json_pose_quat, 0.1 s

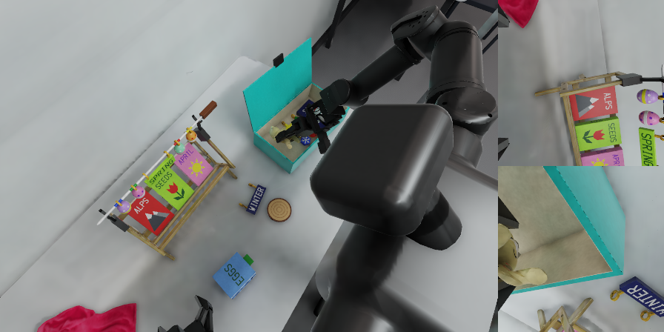R 352 -324 86, 51 47 -72, 34 66 67, 48. L 262 327 209, 79 -22 -57, -25 -97 1, 100. Camera 135 202 989, 26 -35 -90, -81 -58 0
{"right": {"position": [0.352, -0.324, 0.086], "rotation": [0.190, 0.260, 0.891, 0.319], "gripper": 0.048}, "left": {"position": [0.262, 0.327, 0.209], "rotation": [0.065, 0.879, -0.110, 0.460], "gripper": 0.100}}

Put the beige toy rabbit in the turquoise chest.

{"right": {"position": [0.347, -0.323, 0.054], "rotation": [0.185, 0.258, 0.894, 0.317], "gripper": 0.031}}
